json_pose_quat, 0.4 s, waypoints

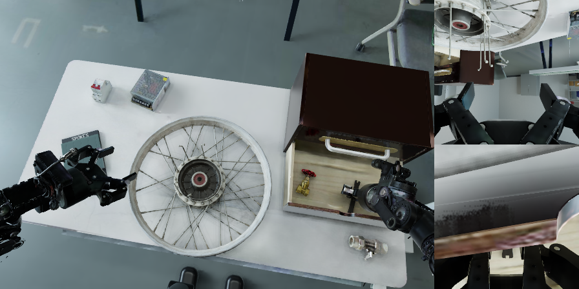R 422 -384 28, 24 -4 -97, 20 98 0, 31. L 344 257 245, 68 -51 -53, 59 81 -1, 87. Camera 155 -5 950, 36 7 -93, 18 -98 0
{"right": {"position": [0.422, -0.384, 0.028], "rotation": [0.123, 0.099, 0.987, -0.010], "gripper": 0.031}, "left": {"position": [0.344, 0.257, 0.245], "rotation": [0.459, 0.269, 0.832, -0.155], "gripper": 0.087}}

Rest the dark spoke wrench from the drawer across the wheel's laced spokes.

{"right": {"position": [0.423, -0.384, 0.028], "rotation": [0.122, 0.098, 0.988, -0.010], "gripper": 0.000}, "left": {"rotation": [0.458, 0.270, 0.832, -0.156]}}
